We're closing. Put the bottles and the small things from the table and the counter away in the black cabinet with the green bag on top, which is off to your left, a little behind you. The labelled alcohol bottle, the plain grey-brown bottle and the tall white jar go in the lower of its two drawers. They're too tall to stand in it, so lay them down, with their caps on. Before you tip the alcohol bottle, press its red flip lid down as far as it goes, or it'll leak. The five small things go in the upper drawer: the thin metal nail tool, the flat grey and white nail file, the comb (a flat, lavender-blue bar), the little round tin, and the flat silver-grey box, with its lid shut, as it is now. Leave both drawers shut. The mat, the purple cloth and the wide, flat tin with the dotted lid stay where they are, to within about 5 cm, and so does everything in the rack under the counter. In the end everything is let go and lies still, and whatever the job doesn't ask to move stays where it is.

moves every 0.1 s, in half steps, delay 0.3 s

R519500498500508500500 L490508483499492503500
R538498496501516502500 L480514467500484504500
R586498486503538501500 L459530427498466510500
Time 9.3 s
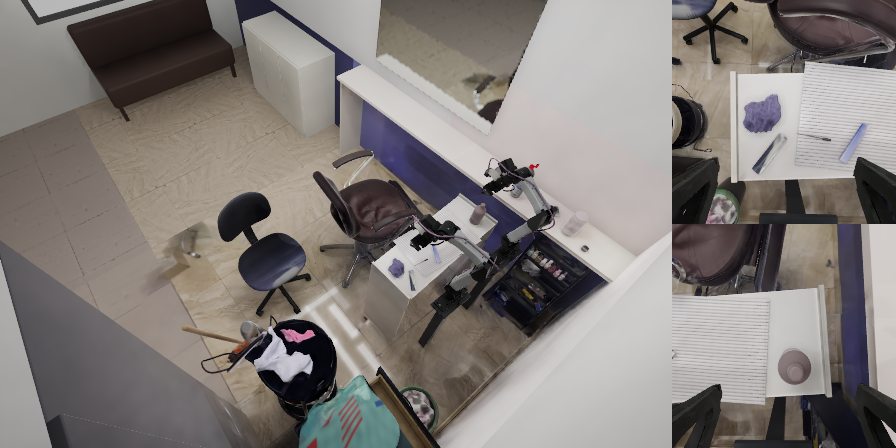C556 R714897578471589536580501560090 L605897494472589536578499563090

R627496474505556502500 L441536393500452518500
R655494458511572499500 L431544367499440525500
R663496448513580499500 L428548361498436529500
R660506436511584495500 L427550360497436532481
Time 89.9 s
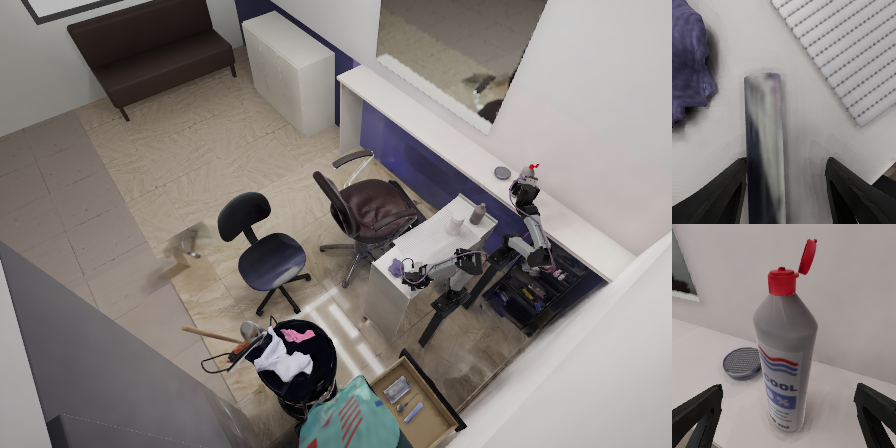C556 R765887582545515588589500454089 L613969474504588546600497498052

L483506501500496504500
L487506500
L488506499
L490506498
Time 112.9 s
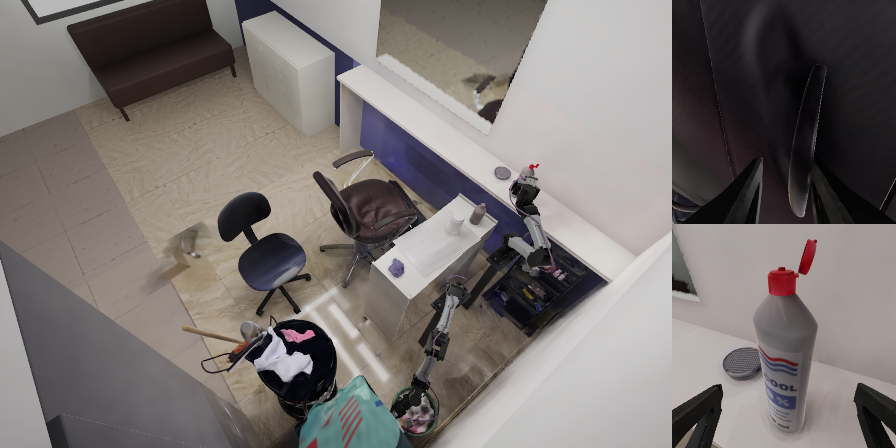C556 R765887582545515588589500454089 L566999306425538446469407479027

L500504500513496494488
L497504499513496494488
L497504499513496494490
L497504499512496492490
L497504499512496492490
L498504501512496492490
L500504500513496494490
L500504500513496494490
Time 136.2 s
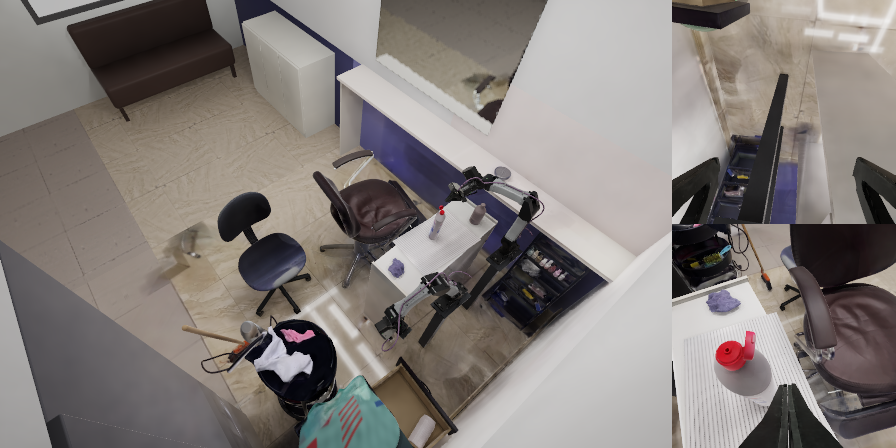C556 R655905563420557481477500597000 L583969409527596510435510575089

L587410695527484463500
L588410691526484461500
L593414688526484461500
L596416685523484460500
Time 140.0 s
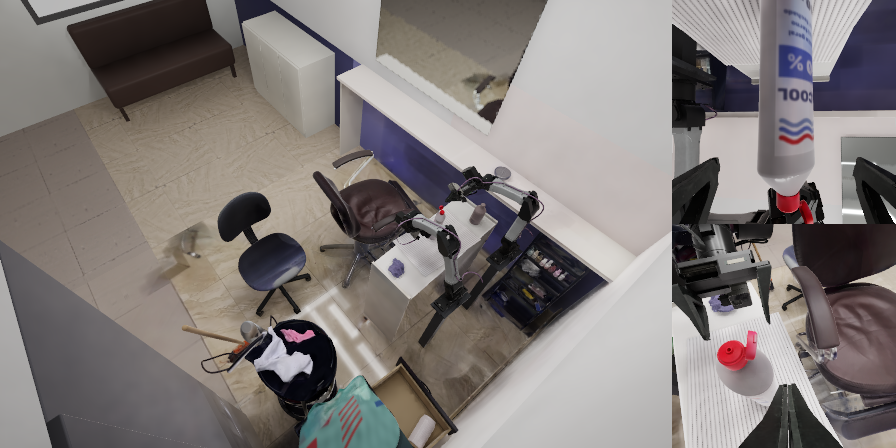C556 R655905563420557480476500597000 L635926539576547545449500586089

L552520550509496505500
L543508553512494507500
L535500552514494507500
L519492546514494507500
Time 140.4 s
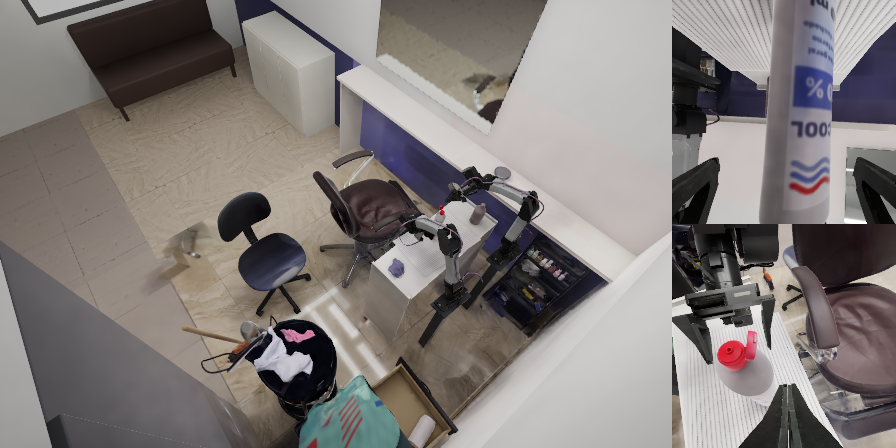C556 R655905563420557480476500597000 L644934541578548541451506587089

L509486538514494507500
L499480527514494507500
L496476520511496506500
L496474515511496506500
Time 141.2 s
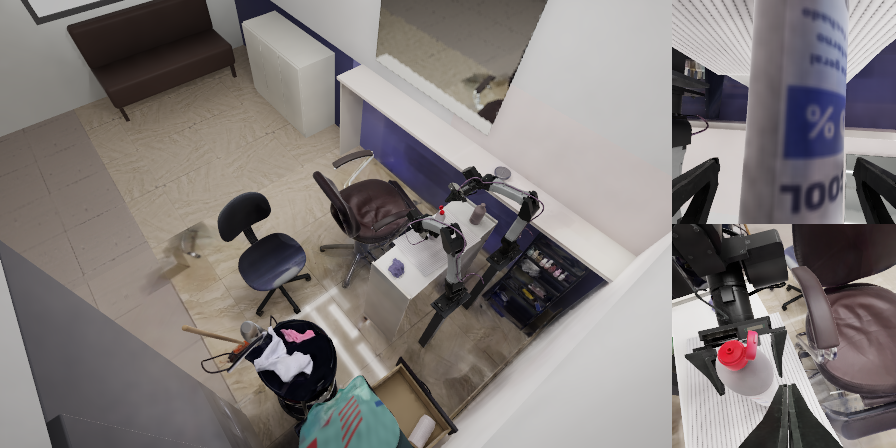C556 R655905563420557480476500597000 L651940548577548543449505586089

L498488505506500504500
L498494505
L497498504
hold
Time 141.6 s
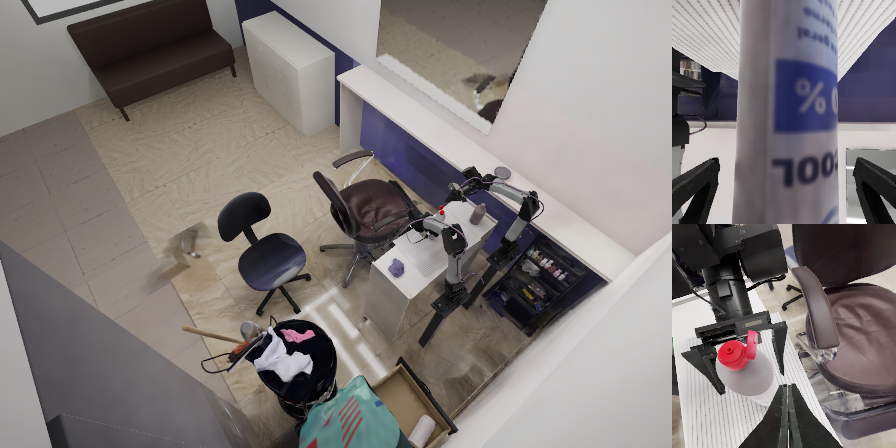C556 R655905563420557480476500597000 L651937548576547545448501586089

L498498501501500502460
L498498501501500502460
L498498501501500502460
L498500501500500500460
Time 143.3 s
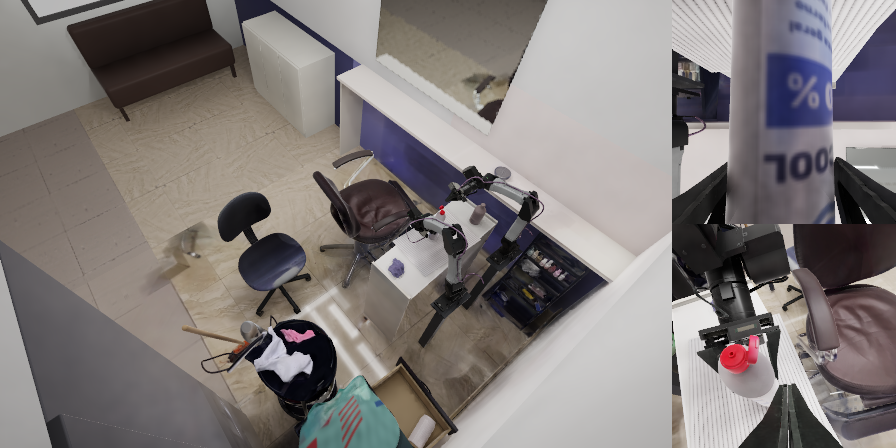C556 R654903562420556479474499597000 L651936549575548545448499586061

R467534482
R484522481498506496500
R494508478499506498500
R501496473
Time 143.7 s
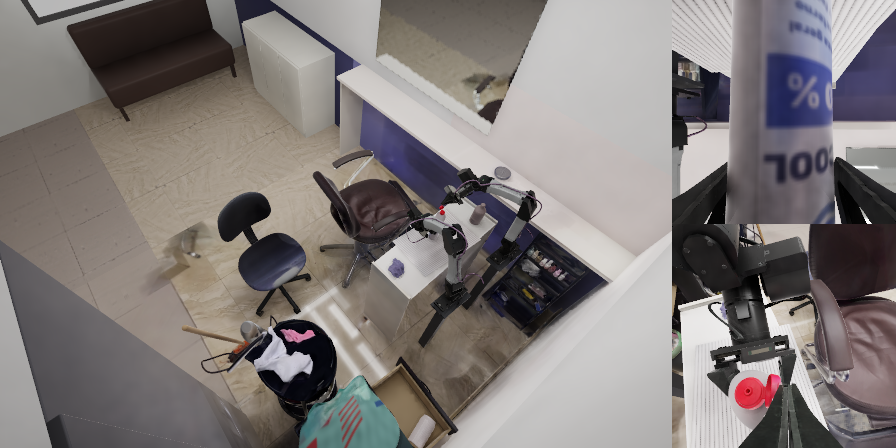C556 R647904555421556475469499595000 L651936549575548545449499586061

R504488471
R504496467
R503506470
R502514481
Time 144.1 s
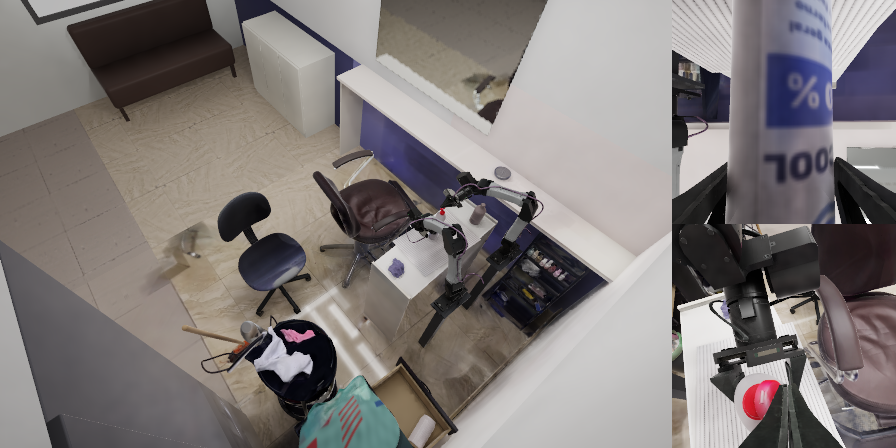C556 R647905552421556475470500595000 L651936549575548545449499586061

R499518489
R496516497
R496516500
R495516503
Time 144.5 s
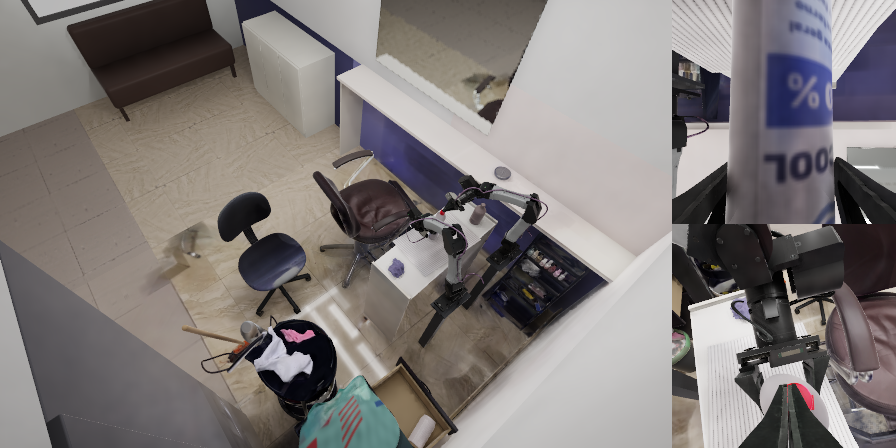C556 R649906546421556474470501595000 L651936549575548545449499586061

R495516503
R495508503
R497500504500504496500
R507476506500504496500
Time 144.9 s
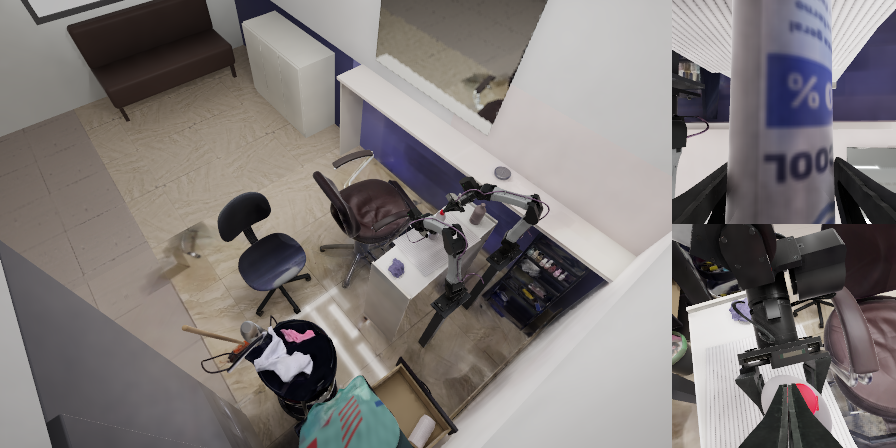C556 R649906545420555475470499595000 L651936549575548545449499586061

R518450509500504496500
R546426518
R572414526
R577430523
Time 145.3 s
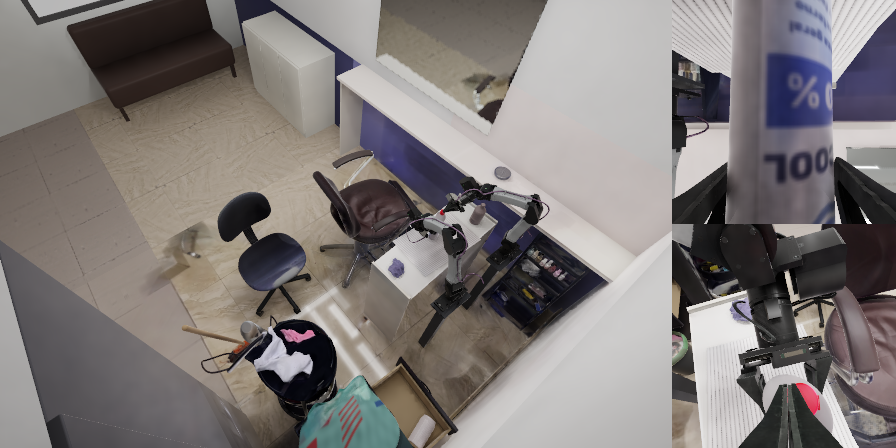C556 R649905545421555475470500595000 L651936549575548545449499586061

R567450511
R539478495497492495500
R520496491496492495500
R510498493496494497500
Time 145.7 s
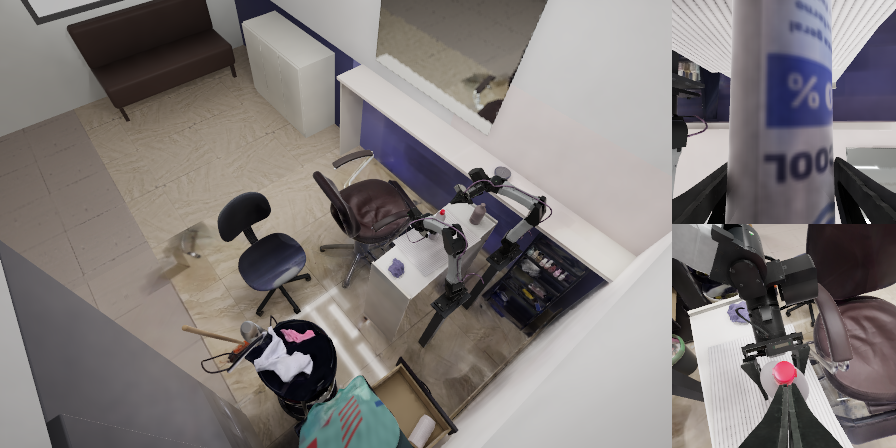C556 R659892551419555480474497597000 L651936549575548545449499586061

R504496498
R500494500
R499494503
R497494504
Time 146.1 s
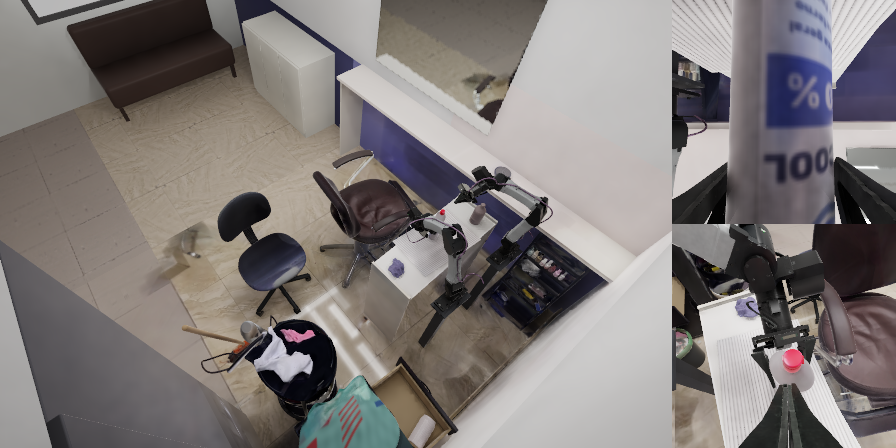C556 R662892549421557477472500596000 L651936549575548545449499586061

R497498504
R497504504
R496506502
R497506504
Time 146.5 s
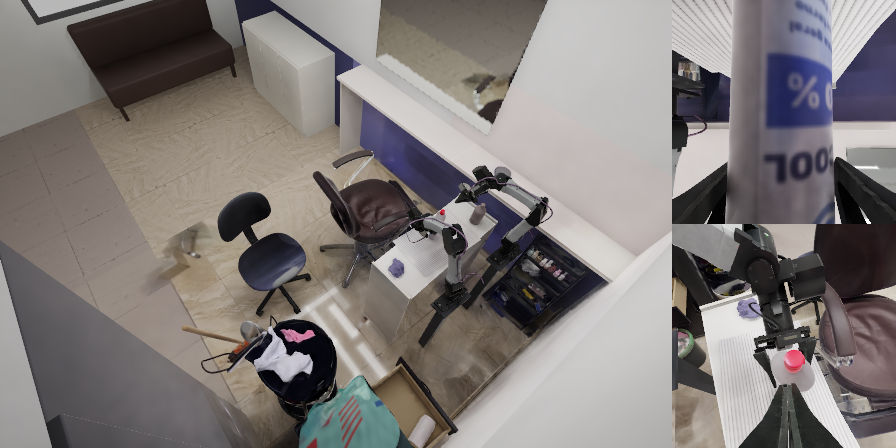C556 R662890549421556476471499596000 L651936549575548545449499586061

hold
hold
hold
hold
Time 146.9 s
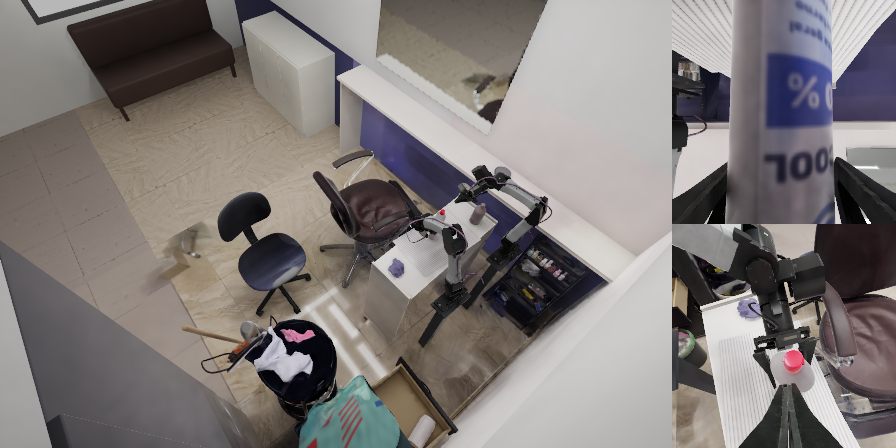C556 R662891550421556476471500596000 L651936549575548545449500586061

R515500508499506498500 L500488500
R529498515498512496500 L500476500
R564498534496530491500 L486444493500496504490
R594498544493546486500 L472416487502492510490
R621500551490564483500 L428402459503480525490
R635508552485574478500 L385394430505470539490
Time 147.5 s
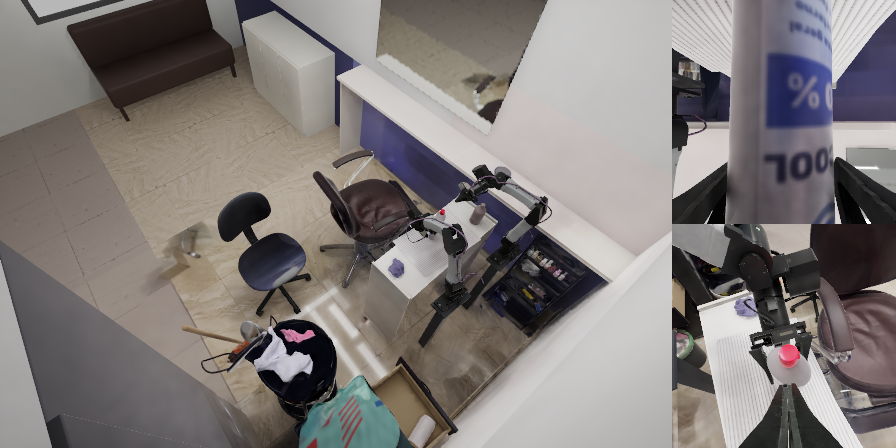C556 R664891553420557479476502597000 L651935549575548545449501586061

R639518552482582475540 L356408395500462551490
R639526552482586475540 L346430376494460558490
R642532548482590475540 L357464355483460559490
R647532544483592477540 L364486343476462558490
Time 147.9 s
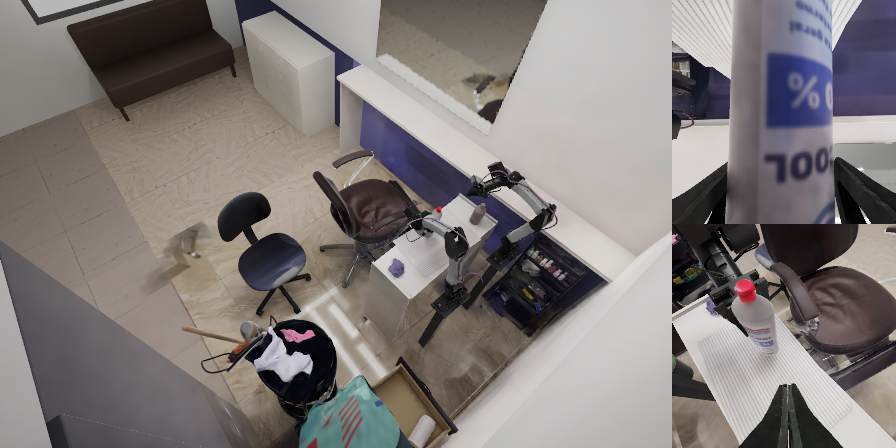C556 R681888562420560502505504600007 L638924544566553553439496579061

R649528540484594481540 L376504331468464555490
R651528539485596483524 L387518321462466551490
R652528537488596484507 L399534313457468545490
R651526535488596484500 L406540310453470542490
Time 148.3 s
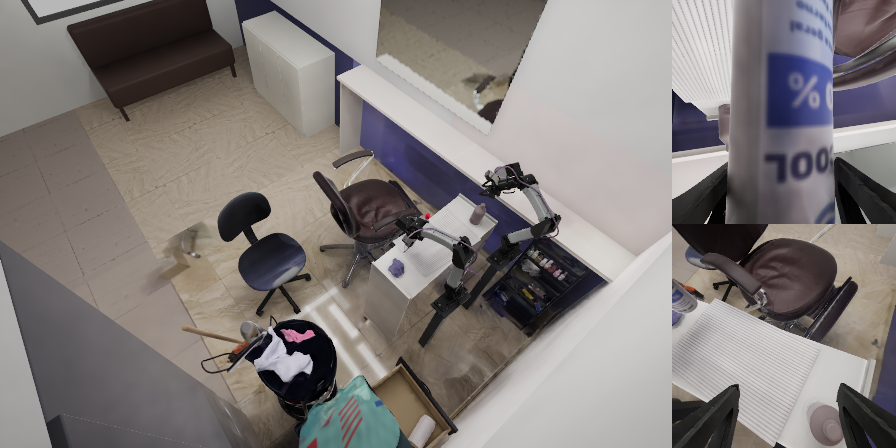C556 R703889570433567532549508587074 L613917524535569564424482562061

R653524534491596485500 L415548306451472536490
R654522531491596486500 L423550304449474533490
R657520528494594487500 L431556301448476526490
R657518528497594488500 L437558300447476523490
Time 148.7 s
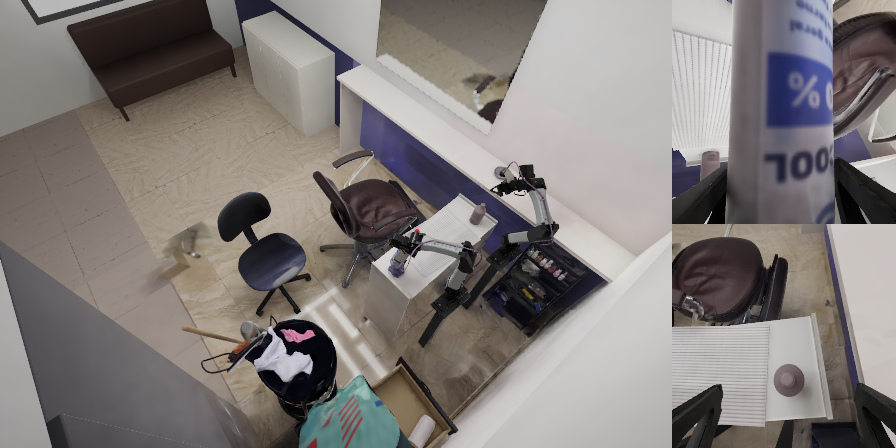C556 R729891578463573557587507548089 L593923494507584554414478545061

R653514525499590489500 L441566300449478518490
R650512527501586488500 L441576300449478513490
R623510522502568490500 L448586299451478510490
R596508517502554490500 L453588297451480508490
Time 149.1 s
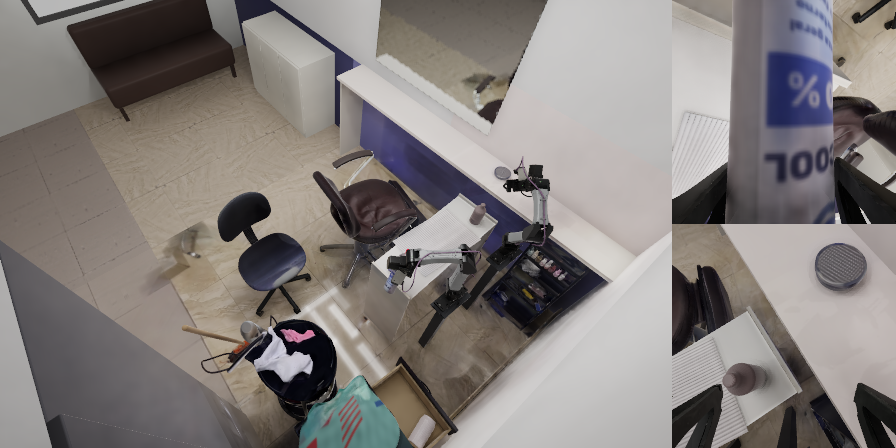C556 R752892581494577564600505504089 L582932464492593537408479533061

R560502509503534492500 L462586297453480509490
R537500507504522494500 L466586295453480509490
R522498505504514494500 L474588294453478509490
R518498505506510493500 L479588291453478509490
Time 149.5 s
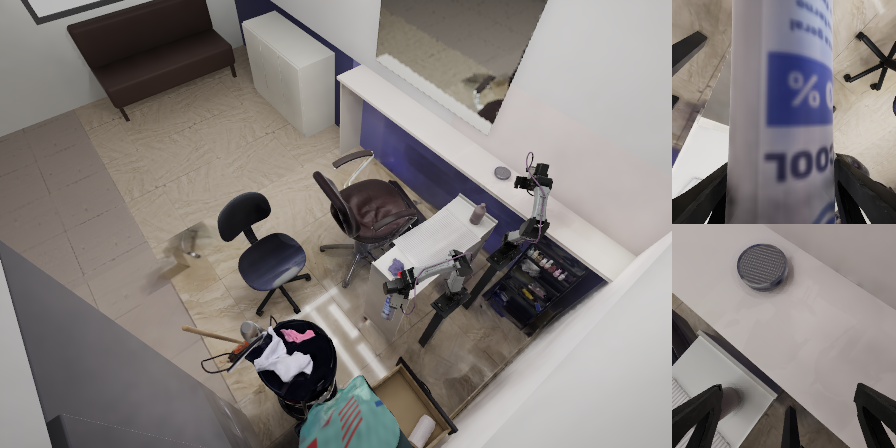C556 R766894583512577562597503478089 L576944439488597523404483521061

R518498505506508493500 L487584289453478509490
R515498504504508494500 L495582288453476509490
R512500503504508494500 L503576286450474510490
R509498500503506496500 L505570281448474511490
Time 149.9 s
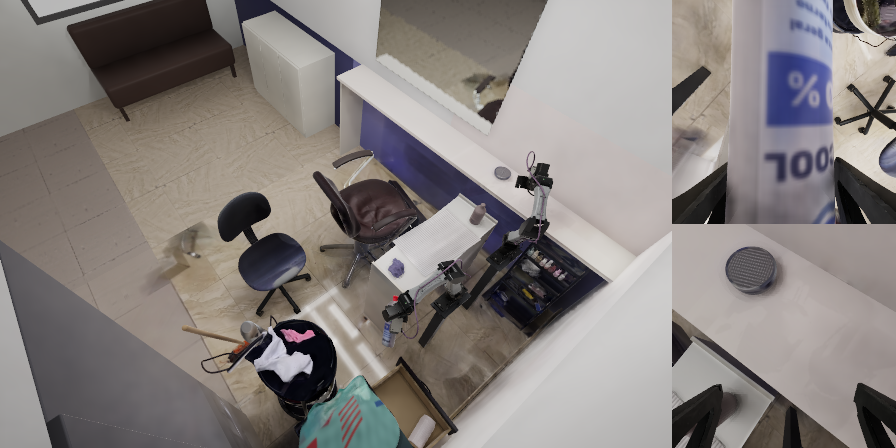C556 R767894584515577562596502473089 L573960411484598510402483508061

R504500498 L510560277445472515490
R499496498 L515554270442472514490
L523544266439470516490
L529536261434468515490
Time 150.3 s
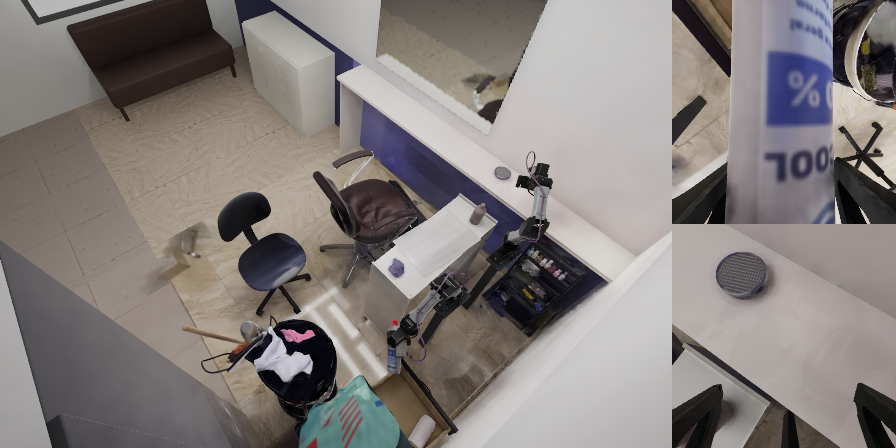C556 R770894584520576562595500470089 L576980381480598495402480492061

L533532261432466514490
L537528259431464513490
L515532283434468511490
L496534308438474509490
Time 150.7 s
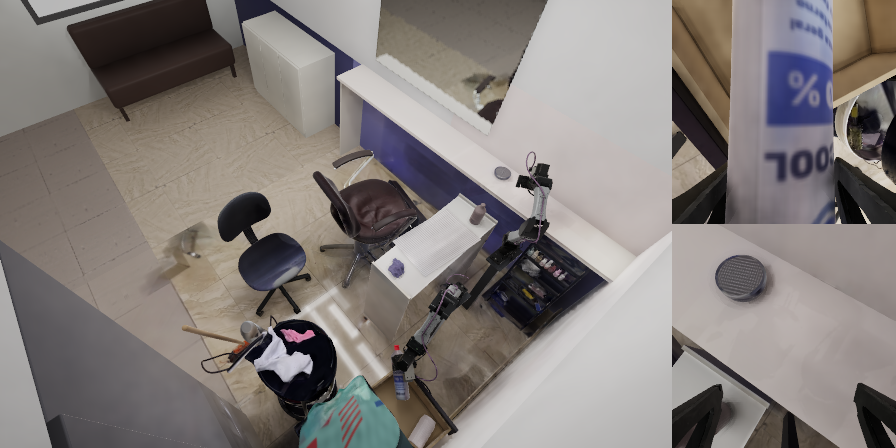C556 R770894584520575562595500469089 L582993356476595479406472481061

L462536354447482505490
L437536390457486503490
L427532415465490501490
L425528425470490501490
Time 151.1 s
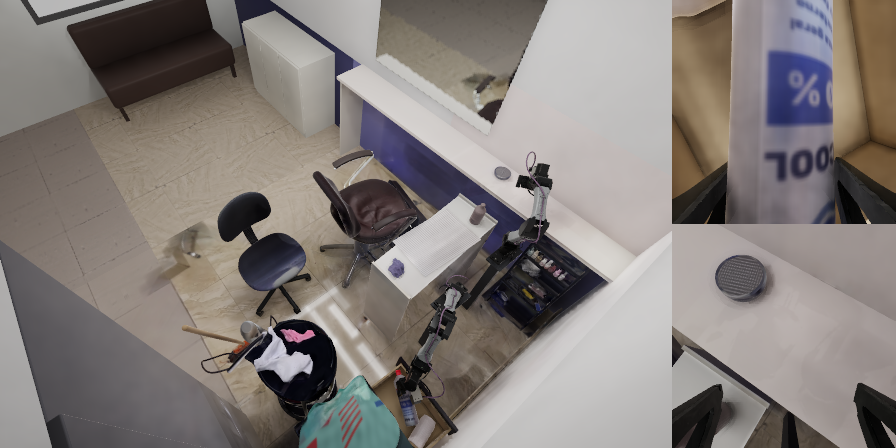C556 R770894584520575562595500469089 L585999329476588458411463474061

L440520429471488500490
L457516432474486497490
L475508437477486493490
L483504446481486493490
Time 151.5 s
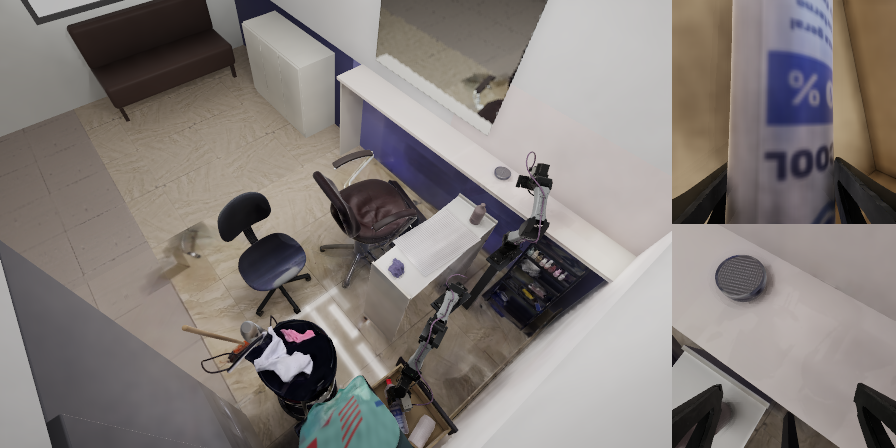C556 R770894584520575562595500469089 L573999324473585455412459477061

L499504461485486492490
L507502472487488491490
L511500481489488490490
L513498485489490490490
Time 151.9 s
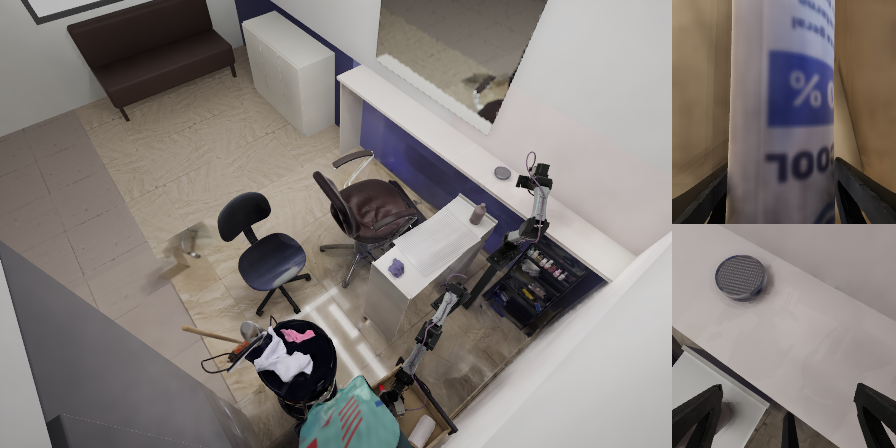C556 R770894584520575562595500469089 L566999317471582450413456478061

L515496484489490492490
L515496484489490492490
L515496484489490492490
L515496484489490492490
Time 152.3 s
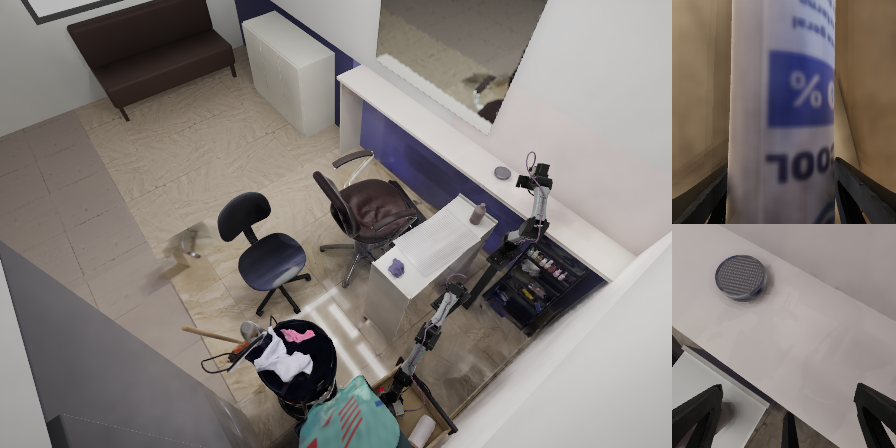C556 R770894584520575562595500469089 L565999316472581449413456478061

L515496484489490492490
L515494484492492493490
L512492483493494494490
L511492486494494496490
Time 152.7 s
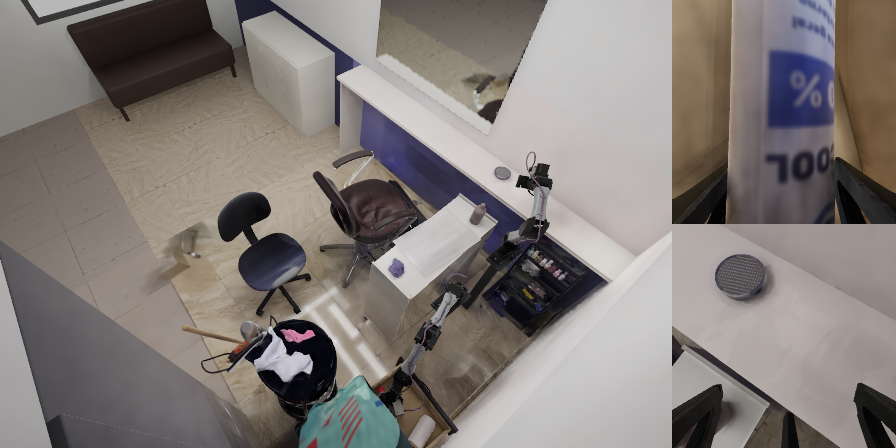C556 R770894584520576562595500469089 L565999317474581448413457477061

L506494489494496496490
L505494491495498498490
L503494492
L499494494
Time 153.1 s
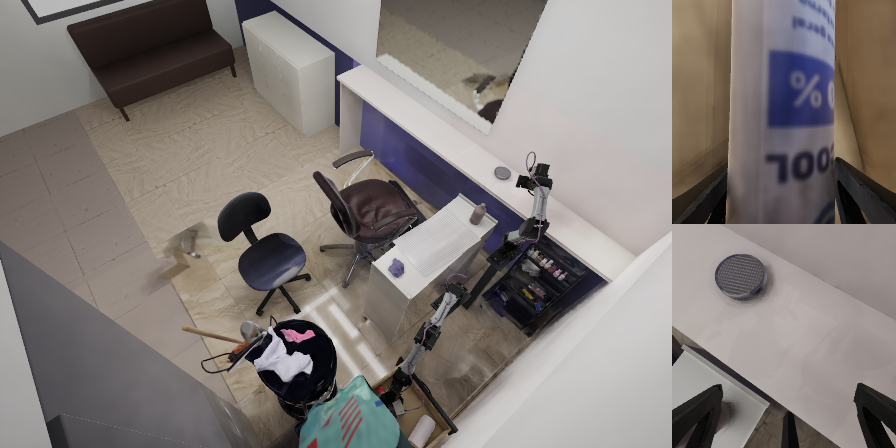C556 R770894584520576562595500469089 L566999316477581446413458475061

L498496496
L496496497
L496496497
L496496500
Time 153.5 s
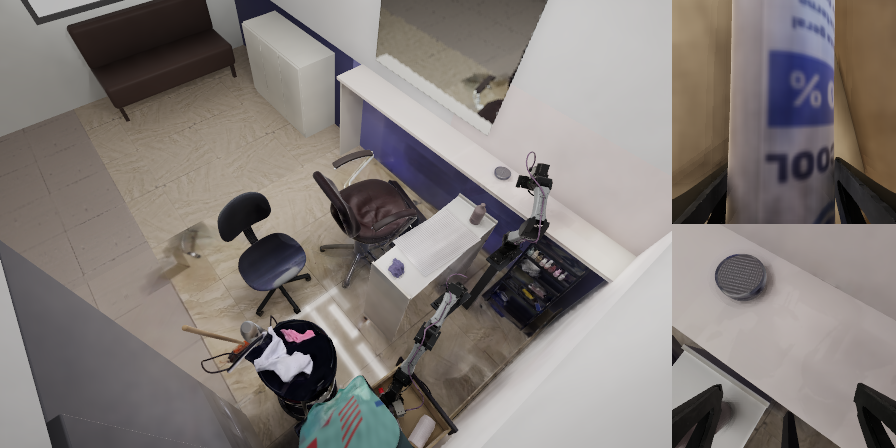C556 R770894584520576562595500469089 L567999315478581445412459475061

L496498500
L496498500
L497498499
L497498499
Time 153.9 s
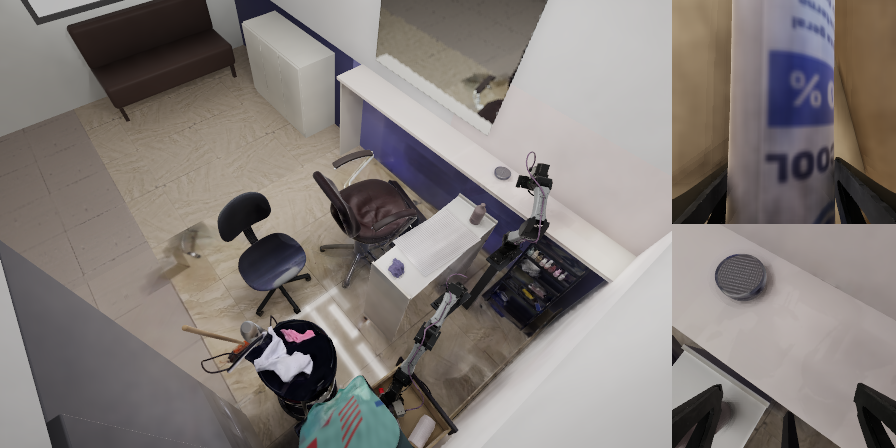C556 R770894584520576562595500469089 L567999315478580445412459475061

hold
L496498502
L496498502
L496498502501502502530
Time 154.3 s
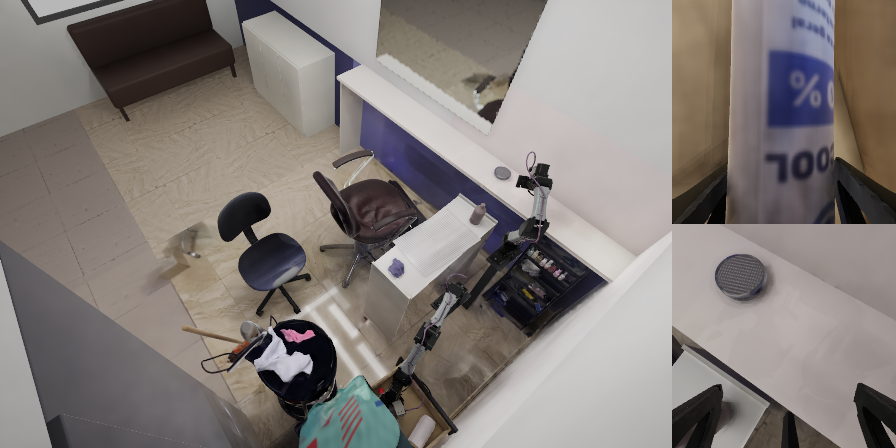C556 R770894584520576562595500469089 L567999315478580444412459476061

L498498501501500502530
L499498503503500501526
L502506510505500497500
L502506510505500497500
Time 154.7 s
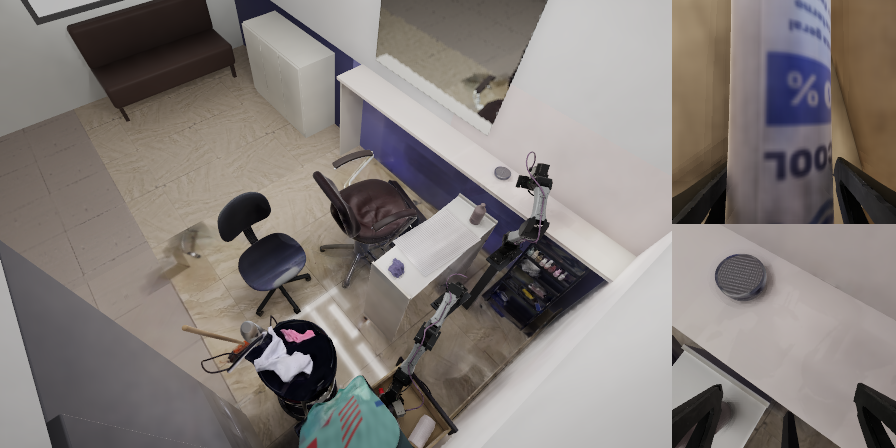C556 R770894584520576562595500469089 L566999314477579443413458476076

L503506507505500497500
L505502506505500497500
L503498505
L501478506
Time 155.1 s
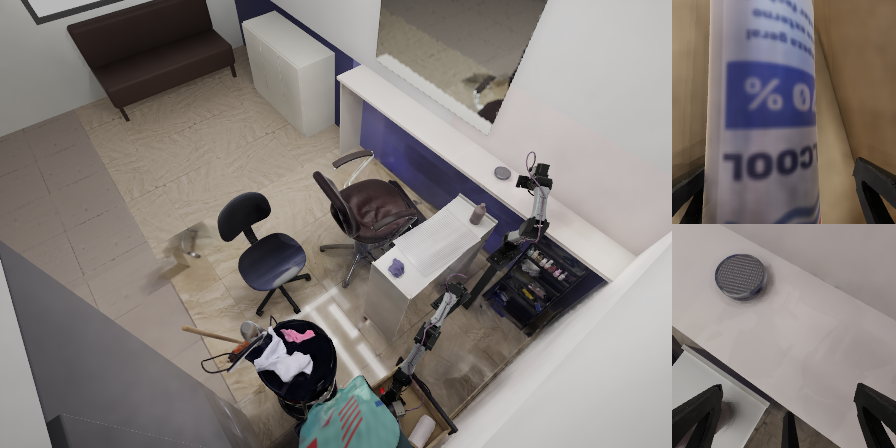C556 R770894584520576562595500469089 L566999314477578443413457477089

L499460507
L503428525
L502398532
L489368561493506499500
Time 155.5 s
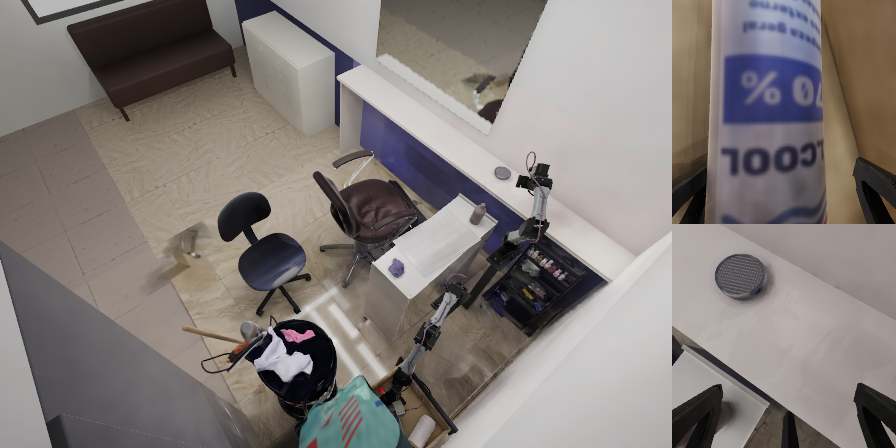C556 R770894584520576562595500469089 L568999316479581445412460475089

L465352581485512496500
L441354618481522487500
L428364642480530481500
L429378659477536475500
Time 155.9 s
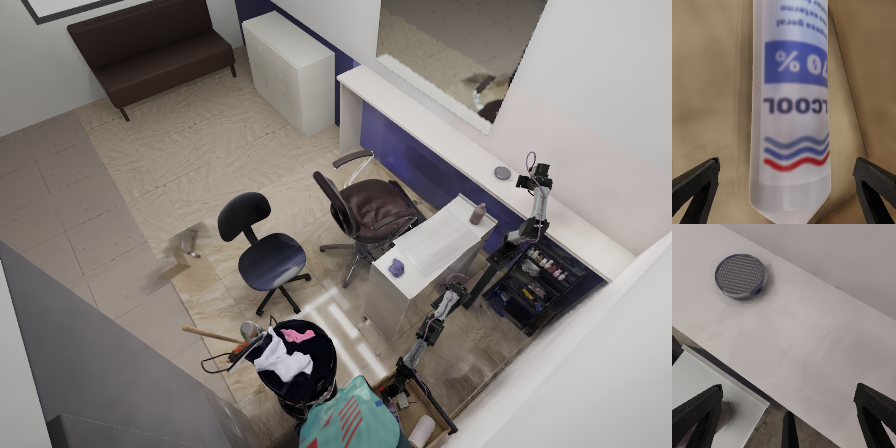C556 R770894584520576562595500469089 L571999328481583448410465476089

L438390664476538472500
L455398667473538471500
L465402669471540472500
L481406675470542474500
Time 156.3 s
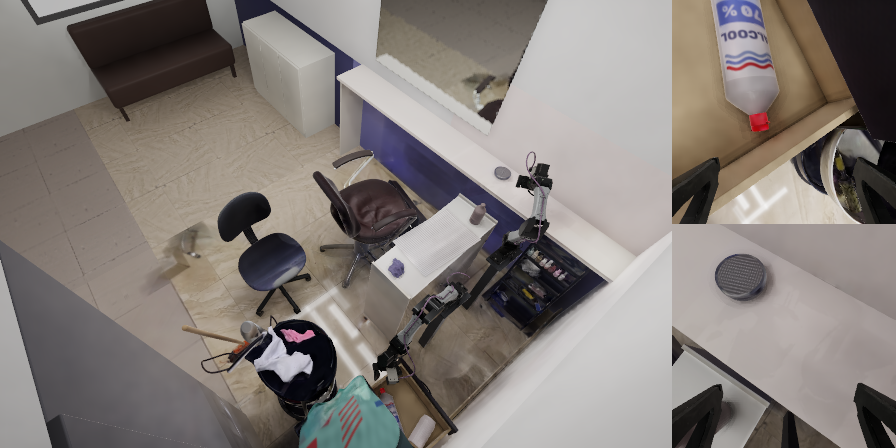C556 R770894584520576562595500469089 L559996352478581446404471496089

L490408675469544477500
L504412677468548480500
L511416678468550484500
L525422680470552488500
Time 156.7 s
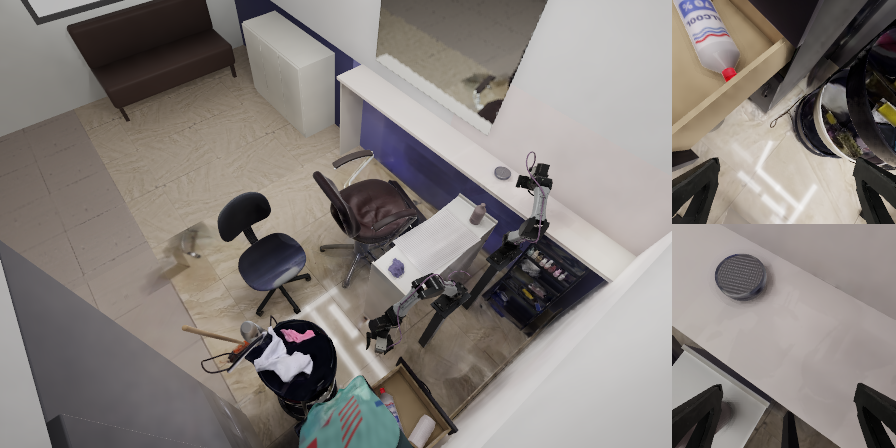C556 R770894584520576562595500469089 L551981383471577443405483525089

L532426682470554492500
L545432680471558496500
L556438679471560500500
L568446678476564505500
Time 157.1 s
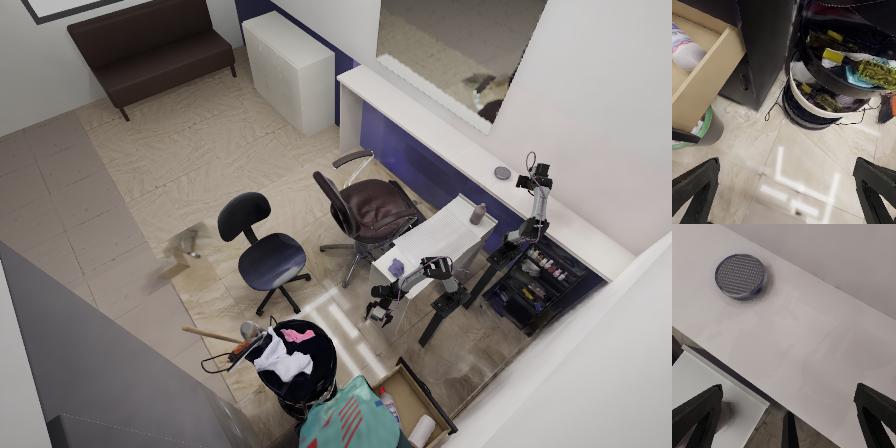C556 R770894584520576562595500469089 L552966421455571446419493559089

L574450677478568510500
L582454674484572514500
L587458671489574519500
L597464669495578518500
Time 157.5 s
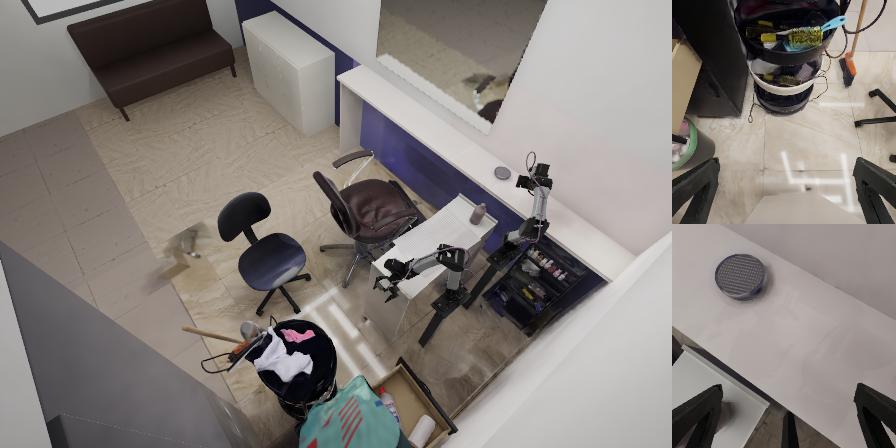C556 R770894584520576562595500469089 L561959450437566458444500583089

L603468668500580518500
L613472666504582518500
L620474667509586515500
L632476663513588514500
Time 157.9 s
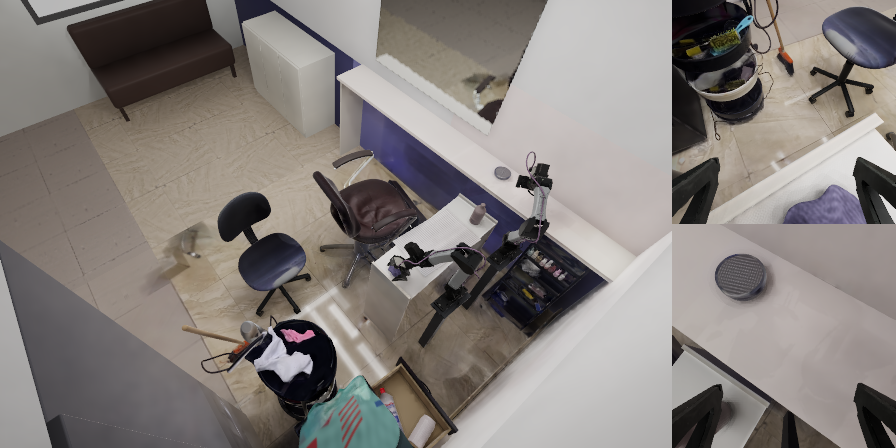C556 R770894584520576562595500469089 L580953484419559494493500600089

L639472660514588511500
L651470657516588510500
L659468651518588509500
L670470641517588508500
